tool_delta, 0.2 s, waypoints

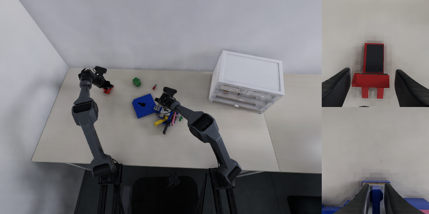R 43 949 504, 14 92 36, 93 1 -38, 16. L -379 922 643, 13 92 36, 93 0 -35, 51. Camera 992, -1 89 46, 100 1 0

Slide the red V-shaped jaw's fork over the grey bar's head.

R500500500500500500499 L500500500499500500468
